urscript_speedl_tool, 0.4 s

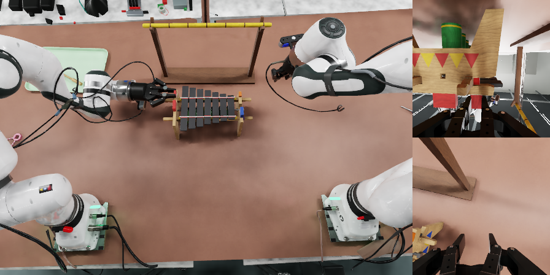R 286 847 579, -9 97 23, 97 4 24, 45. L -155 891 537, 100 1 -6, 6 0 100, 20. Camera 1039, -2 93 36, 100 2 0

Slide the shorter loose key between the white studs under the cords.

speedl(in_tool([0.021, 0.257, 0.041, 0.06, 0.04, -0.20]), a=5) # right
rq_move(127) # right
speedl(in_tool([0.000, 0.000, 0.000, 0.00, 0.00, 0.00]), a=5) # left
rq_move(255) # left
